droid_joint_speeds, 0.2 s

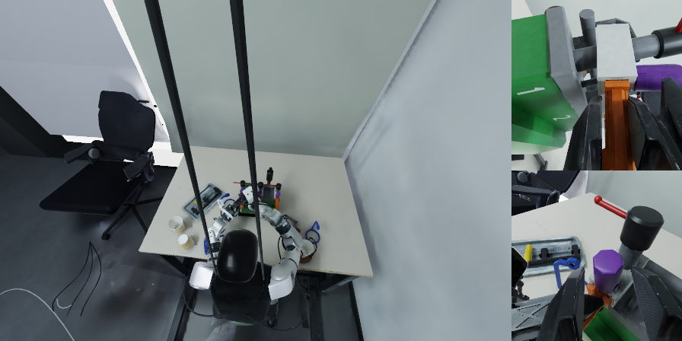R joints -71 -30 26 -7 62 55 -15, 382 46 223, 71 63 -30, 69 -72 13, 34. L joints -30 -2 21 -6 -89 47 13, 374 51 187, 82 -54 17, -22 -4 97, 17. Camera -124 -46 1026, 63 4 -77, 9 -100 2

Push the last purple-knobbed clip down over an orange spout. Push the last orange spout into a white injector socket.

[-0.01, 0.01, 0.01, 0.01, -0.01, 0.00, 0.01, 0.58, 0.00, 0.01, 0.00, 0.01, 0.00, 0.00, -0.01, 1.00]
